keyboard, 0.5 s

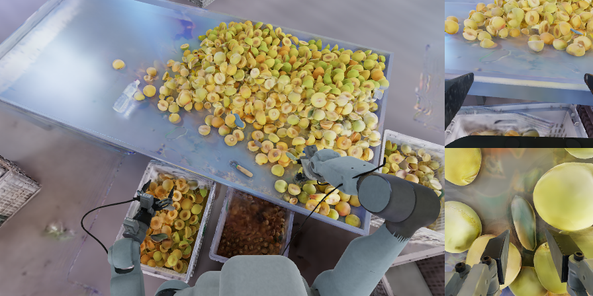R 330 1109 395, -4 99 12, 98 1 22, 37. L -268 982 348, 27 25 93, 96 -1 -28, 101. Camera 1528, -2 89 46, 100 2 0

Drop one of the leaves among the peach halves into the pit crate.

R> f9 e1
